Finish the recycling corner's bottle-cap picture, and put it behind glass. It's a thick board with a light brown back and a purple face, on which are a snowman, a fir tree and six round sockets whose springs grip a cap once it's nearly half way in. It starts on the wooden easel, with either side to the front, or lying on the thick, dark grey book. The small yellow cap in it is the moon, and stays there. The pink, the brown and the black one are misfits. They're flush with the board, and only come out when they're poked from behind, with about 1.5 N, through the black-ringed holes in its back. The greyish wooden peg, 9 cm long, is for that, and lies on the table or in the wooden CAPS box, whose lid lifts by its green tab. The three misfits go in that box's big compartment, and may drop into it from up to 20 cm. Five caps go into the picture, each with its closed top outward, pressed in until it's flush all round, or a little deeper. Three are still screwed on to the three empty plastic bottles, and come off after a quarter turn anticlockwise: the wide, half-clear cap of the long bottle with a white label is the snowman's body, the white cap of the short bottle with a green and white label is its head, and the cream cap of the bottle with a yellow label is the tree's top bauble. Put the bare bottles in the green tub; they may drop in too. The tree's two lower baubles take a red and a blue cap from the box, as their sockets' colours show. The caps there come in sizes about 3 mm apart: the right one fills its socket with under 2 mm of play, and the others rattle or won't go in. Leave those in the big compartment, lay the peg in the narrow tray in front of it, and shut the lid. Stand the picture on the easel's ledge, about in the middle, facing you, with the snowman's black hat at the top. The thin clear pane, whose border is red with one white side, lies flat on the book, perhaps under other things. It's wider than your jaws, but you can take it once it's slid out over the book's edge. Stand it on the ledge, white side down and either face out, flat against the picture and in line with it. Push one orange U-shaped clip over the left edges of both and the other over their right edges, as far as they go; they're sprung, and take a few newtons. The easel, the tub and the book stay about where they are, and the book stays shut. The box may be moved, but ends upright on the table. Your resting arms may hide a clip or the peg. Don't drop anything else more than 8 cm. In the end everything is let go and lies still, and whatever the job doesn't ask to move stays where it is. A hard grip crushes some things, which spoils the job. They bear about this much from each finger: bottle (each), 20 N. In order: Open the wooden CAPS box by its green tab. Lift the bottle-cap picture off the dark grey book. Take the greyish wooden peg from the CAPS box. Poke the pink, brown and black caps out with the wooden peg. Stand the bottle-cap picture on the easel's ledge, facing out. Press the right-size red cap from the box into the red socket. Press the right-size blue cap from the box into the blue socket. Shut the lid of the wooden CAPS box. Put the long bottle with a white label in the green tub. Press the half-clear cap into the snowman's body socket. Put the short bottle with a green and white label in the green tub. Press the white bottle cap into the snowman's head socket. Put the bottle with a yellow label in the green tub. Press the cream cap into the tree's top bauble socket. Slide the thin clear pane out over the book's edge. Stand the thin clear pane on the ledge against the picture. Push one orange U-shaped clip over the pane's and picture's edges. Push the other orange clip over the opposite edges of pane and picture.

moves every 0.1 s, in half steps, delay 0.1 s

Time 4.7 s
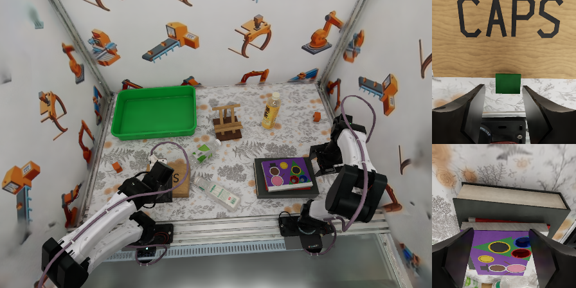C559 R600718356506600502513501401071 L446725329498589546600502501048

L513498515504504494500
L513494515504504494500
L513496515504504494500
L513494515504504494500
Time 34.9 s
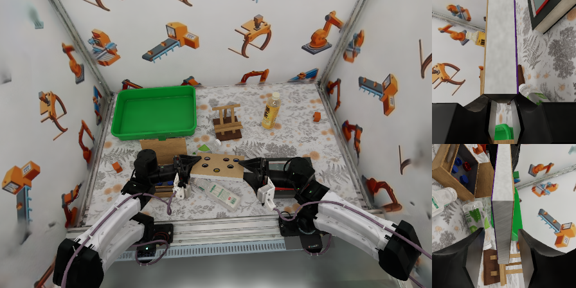C559 R519688338401506514501410544043 L485692350596514525498590455017

R500496502
hold
R500496500
R500494500
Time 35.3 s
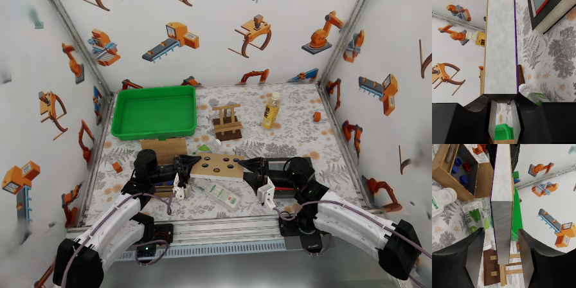C559 R519688338401505514501410544043 L485692350596514525498590455017

R500496500
R500496500
R500496500
R500496500
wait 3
R500500500500500500460
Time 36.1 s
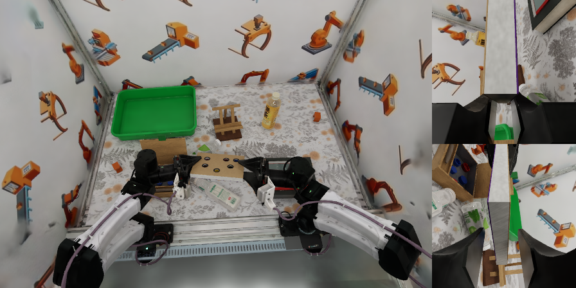C559 R518688338401505514502410544043 L485692350596514525498590455017

R500500500500500500460
R500500500500500500480
R500500500500500500484
R500500500500500500484
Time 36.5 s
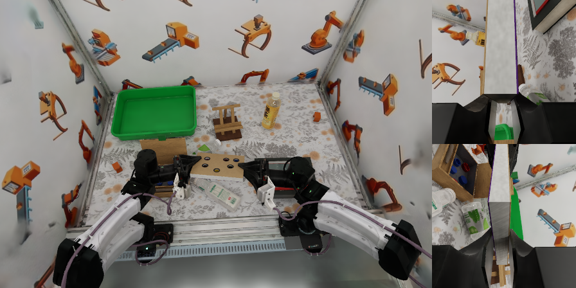C559 R518688338401505514502410544017 L485692350596514525498590455017

R500500500500500500484
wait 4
L500500500500502500521
L500500500500502500521
L500500500500502500517
hold
hold
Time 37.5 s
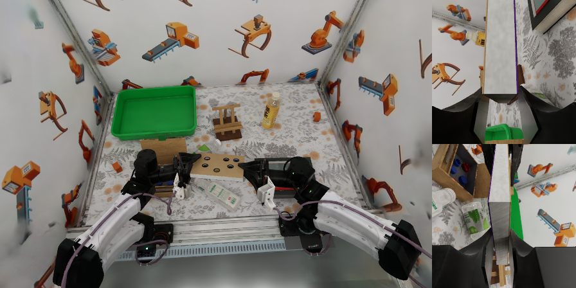C559 R518688338401505514502410544017 L485692350596514525498590455036

hold
hold
hold
hold
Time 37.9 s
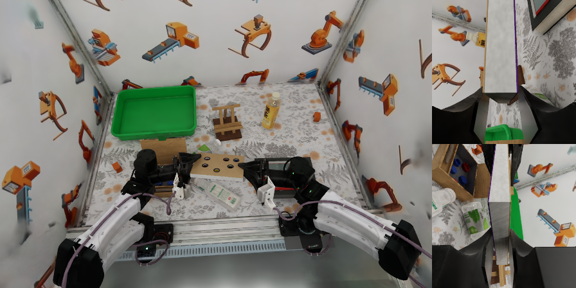C559 R518688338401505514502410544017 L485691350596514524498590456036

hold
L480510489492500504500
L459522476482502507500
L447520478472494505500
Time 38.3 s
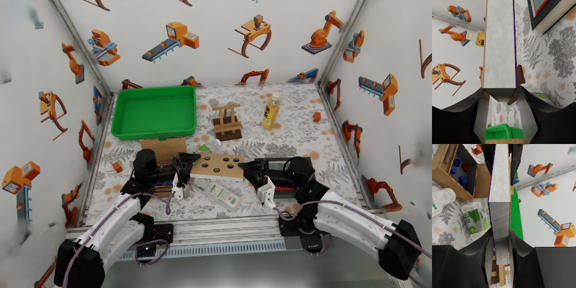C559 R518688338401505514502410544017 L483692350596515525498589455036

L449506478466488498500
L454506494450470492500
L453514510433450487500
L457522516419440480500
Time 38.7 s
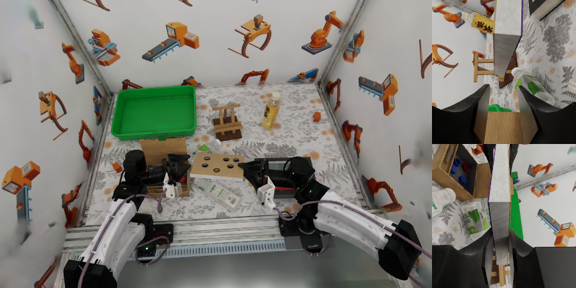C559 R518688338401505514502410544017 L474693350593517533504583445036

L455526522413430478500
L457528520413430472473
L457528516415428470473
L462528506417430466486
